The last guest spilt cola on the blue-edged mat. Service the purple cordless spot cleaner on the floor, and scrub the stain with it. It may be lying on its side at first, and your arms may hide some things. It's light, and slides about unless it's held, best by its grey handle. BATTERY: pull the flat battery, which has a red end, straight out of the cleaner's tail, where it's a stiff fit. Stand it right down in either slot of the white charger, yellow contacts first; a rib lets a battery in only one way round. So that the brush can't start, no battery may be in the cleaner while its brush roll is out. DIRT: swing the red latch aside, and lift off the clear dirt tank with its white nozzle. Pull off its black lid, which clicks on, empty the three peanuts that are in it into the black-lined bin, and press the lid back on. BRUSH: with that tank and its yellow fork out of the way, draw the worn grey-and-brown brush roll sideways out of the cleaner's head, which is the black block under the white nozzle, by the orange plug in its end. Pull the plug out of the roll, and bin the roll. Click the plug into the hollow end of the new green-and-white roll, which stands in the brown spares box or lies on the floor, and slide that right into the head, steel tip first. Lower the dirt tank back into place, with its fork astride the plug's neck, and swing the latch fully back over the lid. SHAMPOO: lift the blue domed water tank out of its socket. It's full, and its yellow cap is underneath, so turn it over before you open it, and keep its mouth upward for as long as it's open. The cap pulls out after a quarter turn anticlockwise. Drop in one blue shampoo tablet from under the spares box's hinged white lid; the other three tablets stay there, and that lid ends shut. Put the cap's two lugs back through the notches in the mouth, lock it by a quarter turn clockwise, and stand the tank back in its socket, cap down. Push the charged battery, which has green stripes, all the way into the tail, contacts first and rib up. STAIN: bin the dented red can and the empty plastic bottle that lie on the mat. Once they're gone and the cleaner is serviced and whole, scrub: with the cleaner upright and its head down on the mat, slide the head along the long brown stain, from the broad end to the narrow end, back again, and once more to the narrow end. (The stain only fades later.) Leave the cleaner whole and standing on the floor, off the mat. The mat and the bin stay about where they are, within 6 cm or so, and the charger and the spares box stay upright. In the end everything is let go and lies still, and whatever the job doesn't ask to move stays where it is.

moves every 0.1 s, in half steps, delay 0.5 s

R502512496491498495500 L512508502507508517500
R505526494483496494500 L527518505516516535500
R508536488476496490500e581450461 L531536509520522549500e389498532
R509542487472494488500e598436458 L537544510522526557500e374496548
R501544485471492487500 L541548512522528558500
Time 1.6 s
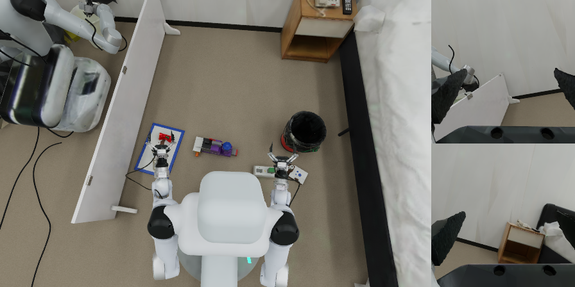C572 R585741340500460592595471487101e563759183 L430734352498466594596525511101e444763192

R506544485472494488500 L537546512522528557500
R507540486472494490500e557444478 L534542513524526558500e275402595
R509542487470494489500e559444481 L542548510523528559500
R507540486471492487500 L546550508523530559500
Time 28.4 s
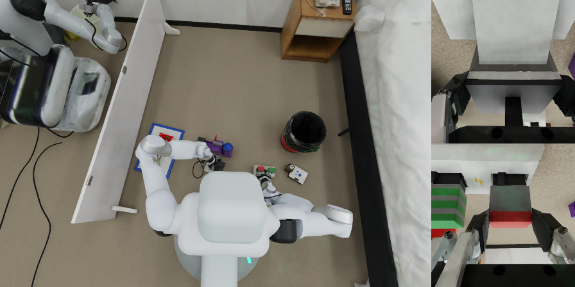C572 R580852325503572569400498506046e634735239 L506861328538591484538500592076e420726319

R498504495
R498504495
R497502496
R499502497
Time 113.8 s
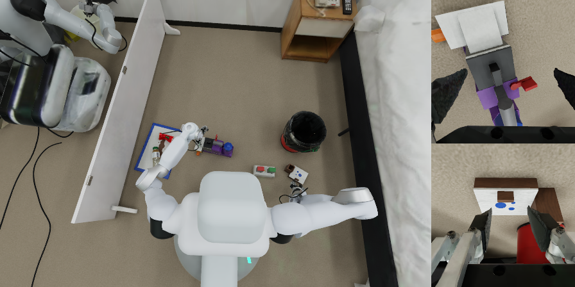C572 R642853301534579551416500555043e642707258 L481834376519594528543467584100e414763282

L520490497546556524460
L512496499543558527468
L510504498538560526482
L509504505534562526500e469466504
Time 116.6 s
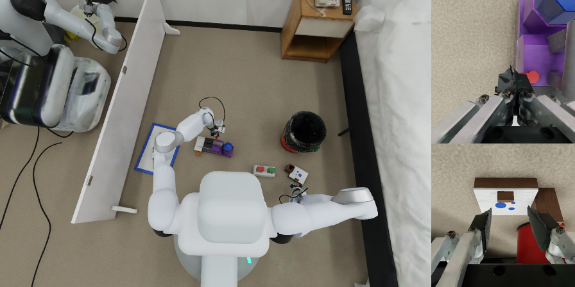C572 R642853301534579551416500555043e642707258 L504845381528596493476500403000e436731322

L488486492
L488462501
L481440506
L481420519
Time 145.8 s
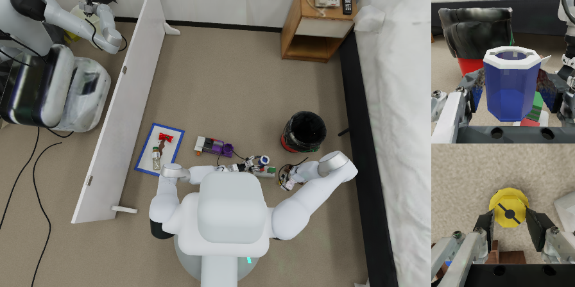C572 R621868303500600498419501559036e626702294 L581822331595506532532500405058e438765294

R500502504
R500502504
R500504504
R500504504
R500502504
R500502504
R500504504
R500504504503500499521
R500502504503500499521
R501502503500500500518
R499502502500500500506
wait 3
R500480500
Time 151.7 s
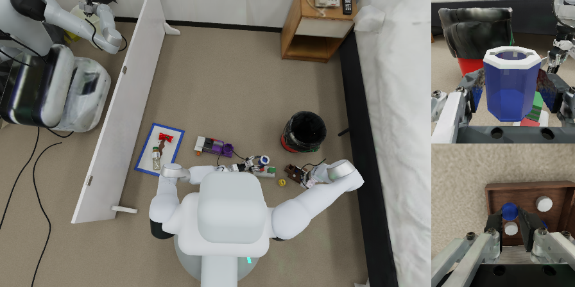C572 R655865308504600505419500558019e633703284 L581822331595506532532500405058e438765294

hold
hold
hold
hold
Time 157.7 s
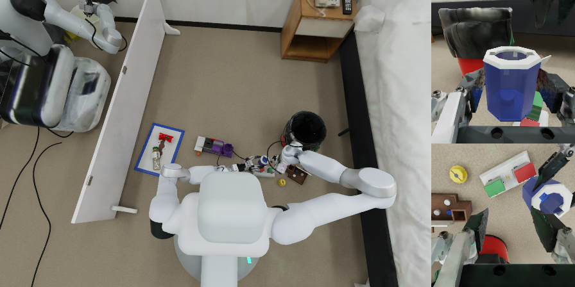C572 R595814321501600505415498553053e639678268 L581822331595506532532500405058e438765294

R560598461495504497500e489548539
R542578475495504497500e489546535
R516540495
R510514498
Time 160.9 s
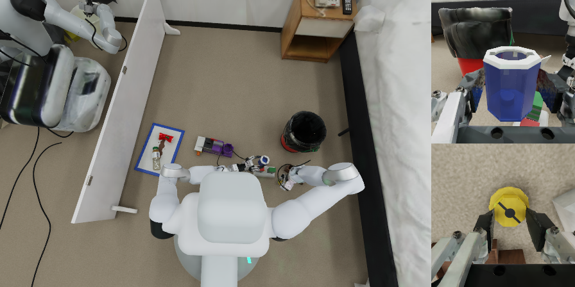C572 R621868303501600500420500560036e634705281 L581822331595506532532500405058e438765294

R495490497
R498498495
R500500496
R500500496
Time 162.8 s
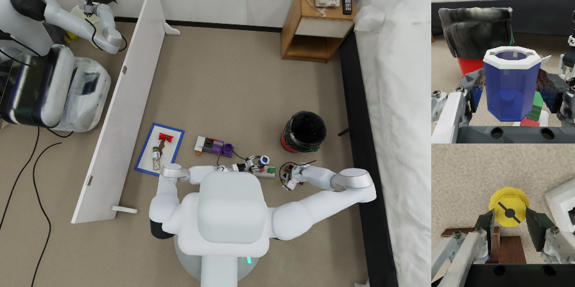C572 R620855303501600499419501558036e639697272 L581822331595506532532500405058e438765294

R418394563503492504490
R418398563504490502490
R416400562502490501490
R411416567502488501490e479482559
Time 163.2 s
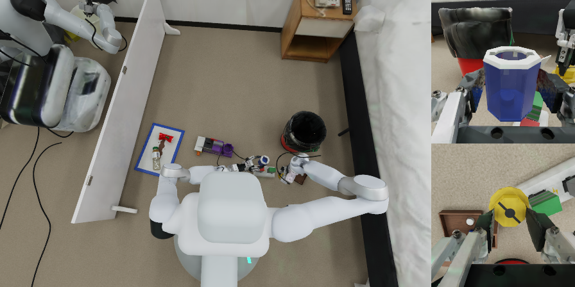C572 R610833310501600498416502554036e642689264 L581822331595506532532500405058e438765294

R409432572502486501490e470488572
R441484544501490503490
R480530521502494501490
R503540499
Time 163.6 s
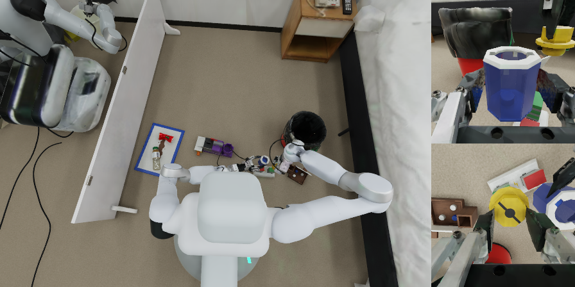C572 R594813321500600498413501550036e641685266 L581822331595506532532500405058e438765294

R501526498
R501512503
R502506501
hold
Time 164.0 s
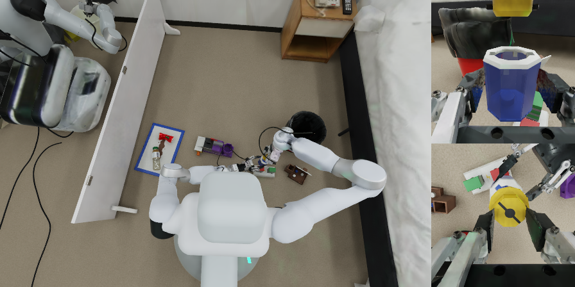C572 R580804332499600499410500543036e636682278 L581822331595506532532500405058e438765294

hold
R499504502502502501490
R499508502503504504490
R500514500
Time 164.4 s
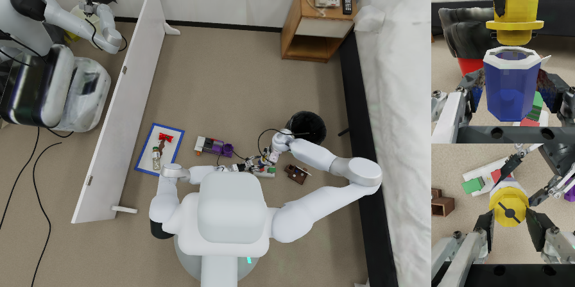C572 R580808331499600498409500542036e635684280 L581822331595506532532500405058e438765294

R501518498
R500520500
R500520500
R502518501
R502516501
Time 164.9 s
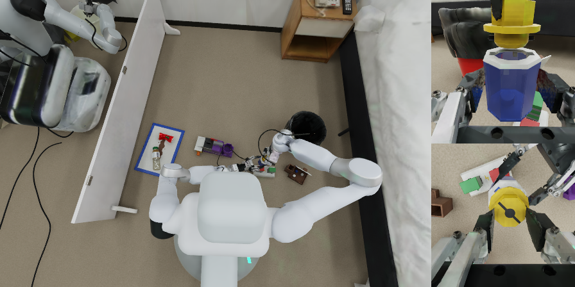C572 R580809332498600499410499544036e635684279 L581822331595506532532500405058e438765294

R499514502
R500516500
R500510500
R503504499 L501496498
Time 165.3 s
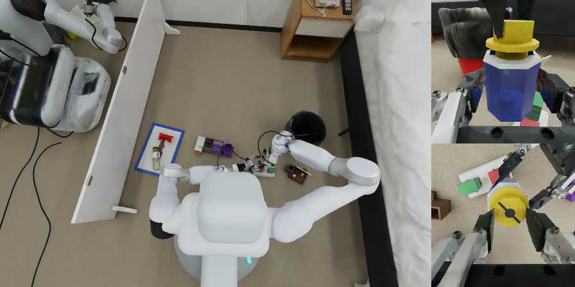C572 R580813332498600499410498544036e635686281 L581822331595506532532500405058e438765294

R502502501 L501494498
L501494498
L501494498
L503494499
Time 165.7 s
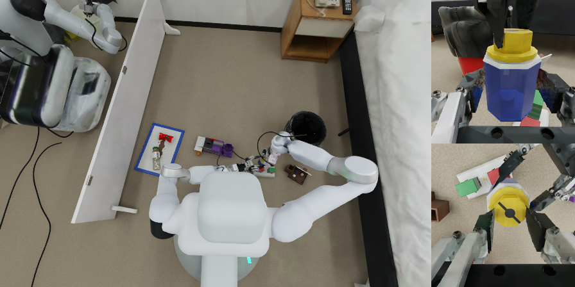C572 R580815332498600500410498544036e634687282 L581823332595507532532500405058e438765294

L503494499
L503496499
L503496499
L503494499
L503494499
L503496499
L503496499
R503502499501520498490 L503494499
R503504499498540499490 L503494499
R501504498498554499490 L503494499
R502504501498562499490 L503494499
R501504498498564499490 L505492498
R500504500498564499490e508528484 L505492498
R501504498498564499490e509530482 L505494498
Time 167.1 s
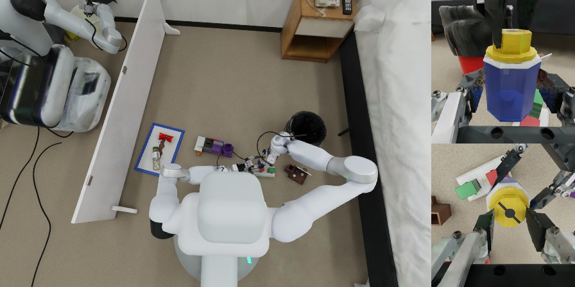C572 R579816332498600500415498553036e634687282 L581823332594507532532500405058e437765294

R500504500500562500490 L505492498
R500502500500558500490 L505492498
R500502500500556500490 L505492498
R499502502500556500490 L505492498
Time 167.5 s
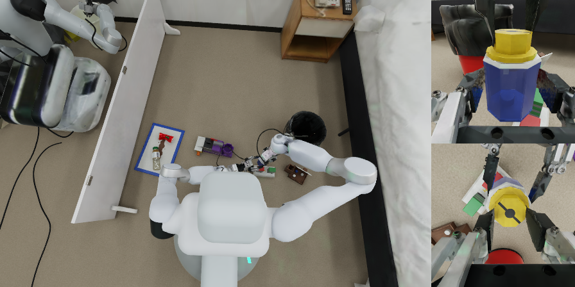C572 R579816332498600499447500585036e635689281 L580824332594507532532500405058e437765294

R499502502500556500490 L505492498
R499502502500556500490 L505490498
R509498500497556496490 L509488496
R512496499497546496490e455418551 L512486495
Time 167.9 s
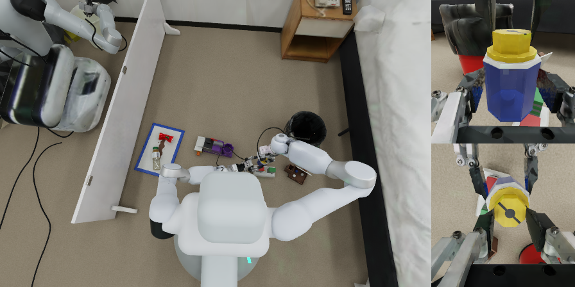C572 R579816331498600499490501600036e636693279 L580824332594508532532500405058e437765294

R511498501499534497490e472452528 L512486495
R507500499501516498490 L509488496
R504500502 L508490497
L505492498
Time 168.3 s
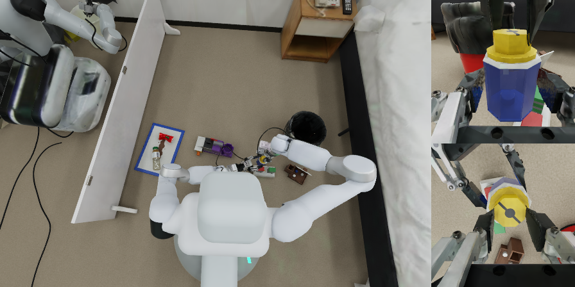C572 R578817332496600499532502595036e633686284 L579825332594508532533500405058e437764294

L505492498
L505492498
L505492498
L505492498
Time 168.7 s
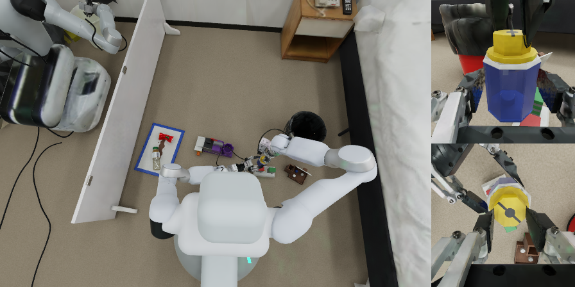C572 R579817331497600498550503587036e628676290 L580824332594508532532500405058e437765294

L505494498
L505494498
L503494499
L503494499
L503494499
L503494499
L503494499
L503494499
L503494499
L503496499
L503496499
L503496499
L503496499
R501502503500500500520 L503496499
R501502503500500500520 L503496499
R501502503502500501518
R496502498502500501506 L496504503
R492502494 L496504503
R492502494 L496504503
R492502494 L496504503
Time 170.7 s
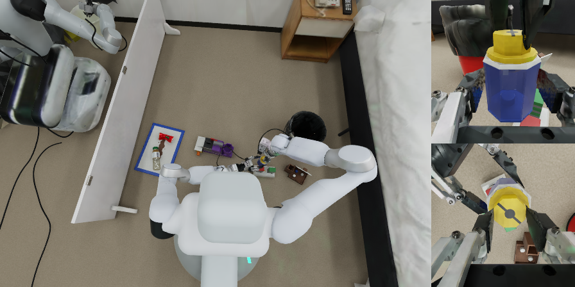C572 R580816332498600498550503586043e628676290 L581823331595507532532500405058e437765294

R492502494 L496504503
R492502494 L496504503
R492502494 L496504503
R492502494 L496504503
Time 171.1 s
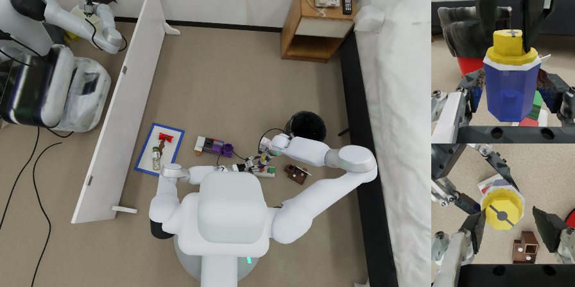C572 R580816332498600500551501586056e628675290 L581823331595507531531500405058e438765294

R492502494 L496504503
R492478494 L496504503
R494456495 L497504501
R494444495e488442492 L490512511482494504490
R496442500e484438492 L475530518465488511490
R495458502508484506500 L465536525452486514490e458506476
R493476501518470514500 L466530523444486512490e460508473
R491482491525460517500 L463528524442482508490
R488480492528454519500e524476436 L465528520443484511490
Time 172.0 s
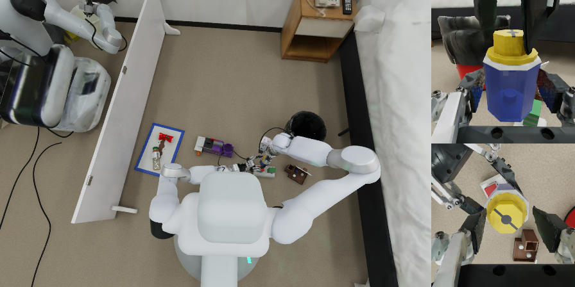C572 R580811332498600499551502586056e628672288 L583818331595504532532497405058e437765294

R487482491528452516500e520480440 L463532519443484511490
R492484494530452511500 L461528523443484511490
R489488494532454508524 L461530523443486511490
R490490493533454506524 L462528521443486511490
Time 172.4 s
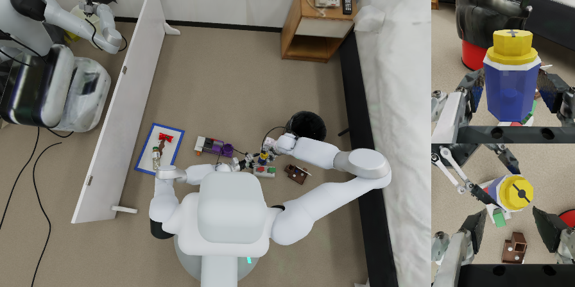C572 R580804333492599508537496593056e629664282 L579819337591519537542467415058e432765291

R488494494533452501517 L461528523443484511490e499508488
R490498493532452499505e521522455 L460528520444486509490e506510488
R488502494533452497500e521528459 L465528516442486508490
R489506499536456496500 L465530516441484510490
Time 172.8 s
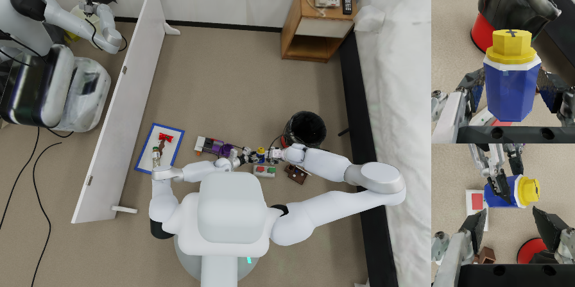C572 R579801333477594524503476597059e634662269 L575820342585538536552438441058e429764290

R492510498538458492500 L469528513453488507490
R494518495537458490500 L474524507466494505490
R493526492537458490500 L477530497481498506490
R494530495541460490500 L483526494493502505490e489486517
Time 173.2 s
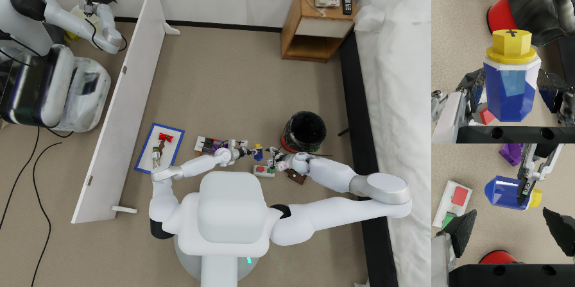C572 R577800333466587537468453582079e638664261 L570820348580554527559423476058e430765290

R496536498543464491500 L487526486495504504490e486484518
R496538498543466491500 L483526489497504505490
R498544499546470490500 L481528488495502504490
R497548496548470491500e497576541 L481528488495502504490
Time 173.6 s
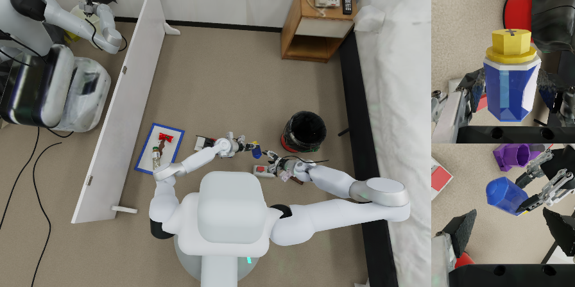C572 R575802333457577548442436550079e640670259 L567820352577562517562422504058e433764292

R497546492537478494500e493566544 L481528488495502504490
R501540494527486496500 L481528488495502504490e487488511
R498520499514492498500 L482528486495502504490e487488511
R498510499 L483526489497504505490
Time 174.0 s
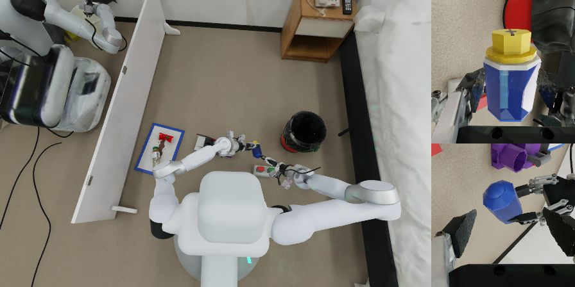C572 R574809334448562558428431509079e642681260 L568820352577562517562422504058e433763295

Re503502490 L484524487
R496496503e503500490 L484526487
L484526487
L484526487
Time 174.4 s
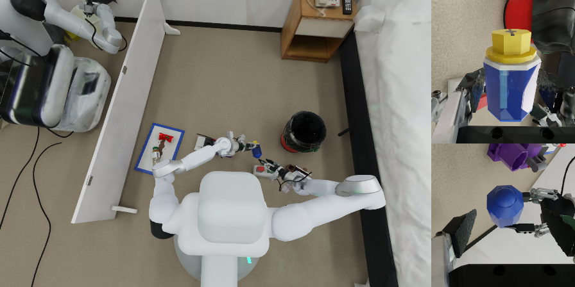C572 R573816333441549564426435482079e641693267 L567820352577562517562422505058e432762296

L484526487
L484526487
L487520491
L494512495
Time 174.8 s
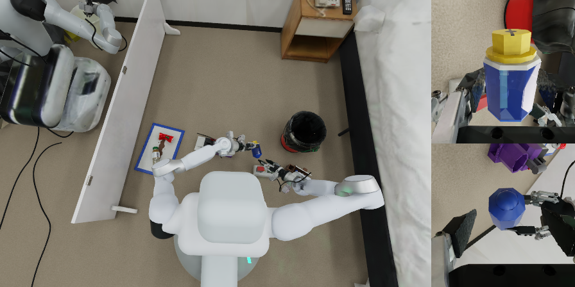C572 R573817333441548564426436480079e641694267 L567820352576562517563422504058e432761296

L497506496
L498502499
hold
hold
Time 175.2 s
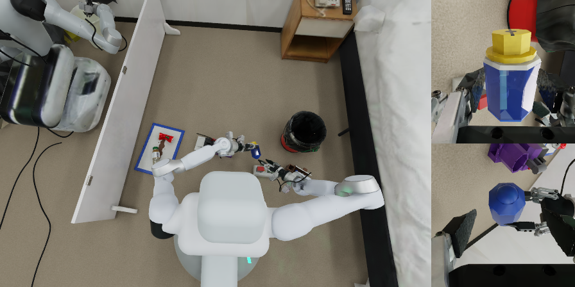C572 R573817333441548565426436480079e641694267 L566822352576563516564423504058e431761296

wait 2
R490510515499500497500
R480520530
R472520533499498497500
R476524528e492526516
R477522527e495530506
R479522527
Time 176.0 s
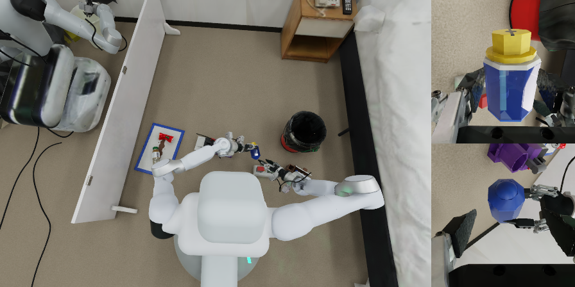C572 R573817333441549565426436481079e640695268 L565823351576564515564423505058e431761296

R483520520
R485514515
R496508507501500498460e501512494
R501504503501500498460e505508487
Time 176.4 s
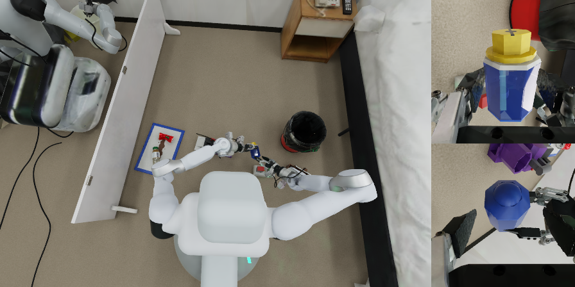C572 R568821340442550564425437481079e638698274 L565823351576564515564423505058e431761296

R504502500500500500460
R500500500500498500460
R498500499500500500460
R499500497500500500460
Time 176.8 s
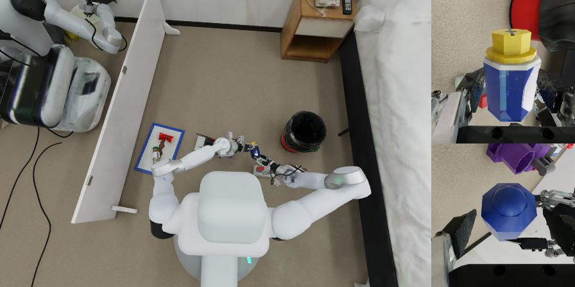C572 R564823343441550564425437481074e637702277 L565823351576564515564423505058e431761296

R501502498
hold
hold
hold
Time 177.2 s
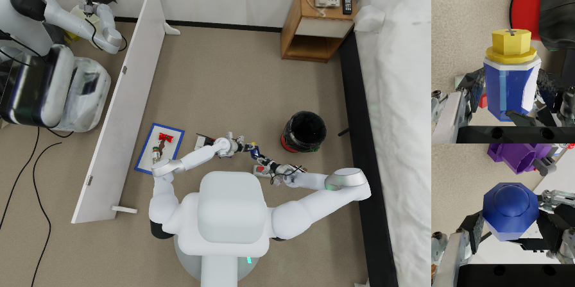C572 R565824344442550564425437481058e637702276 L565823351576564515564423505058e431761296

L500500500500500500523
L500500500500500500523
L500500500500500500520
L500500500500500500507
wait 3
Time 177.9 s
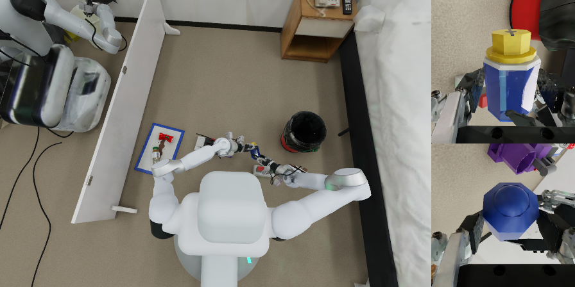C572 R565824343442550564425437481058e637702276 L565823351576564515564423505066e431761296

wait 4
L475480496
L451460490
R488498505487508507490 L438448488
R475498510475516514490 L447444481
R457490518465522520490e506498489 L435474496495492504500
R451490522459526524490e504500493 L421504509493482510500
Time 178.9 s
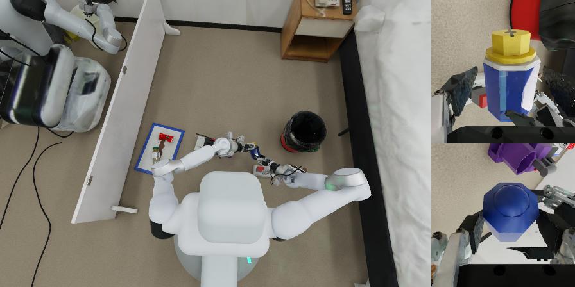C572 R565824343442550564425437481058e637702276 L565823351576564515564423505079e430761296

R447486524458528525490 L396524518490476515500
R444488521458526525490 L383528523489474517500
R441486523458526525490 L375528528491472518500e454496458
R442486524459526524490 L377528524488472519500e461498457
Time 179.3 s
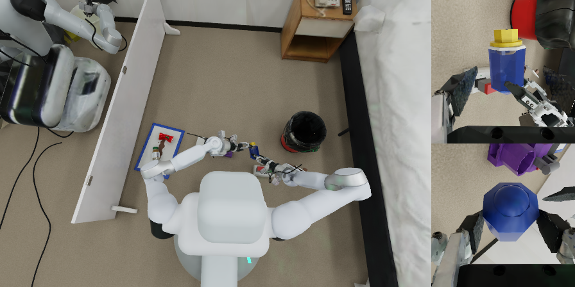C572 R563825344444556562428431496058e637702276 L552814350575565516565424506079e418757293

R443486522459526524490 L377528524489472517508
R443486522458526525490e487514520 L377526529489472517508
R444488525459526524490e486518522 L374530525489472517506
R448490527459526524490 L375528528489472517500
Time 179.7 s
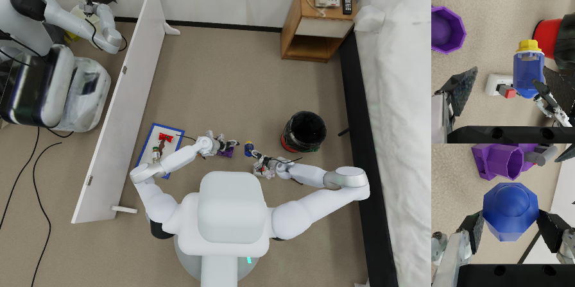C572 R554825348446565554444425535058e637702277 L530819355563574523570432524079e407754288

R445492523458526525490 L371532528488472519500e482496475
R451492524457526523490 L373532529489474517500e487500477
R451492524457526523490 L371534528489472517500
R450490526459528524490 L366534528489472517500
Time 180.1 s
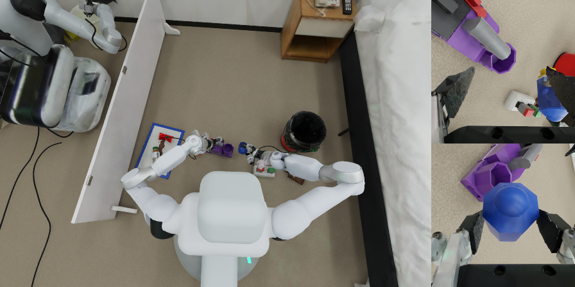C572 R543824352445572543467434568058e634703282 L504825360548583529571444543086e399752281

R451494524459528524490e478534520 L371530528489472517500
R455494522457526523490e477538518 L367530530488470519500e500502500
R462504521462524521490 L370530530488472519500e507506504
R468512522470520518490 L373532529489472517500
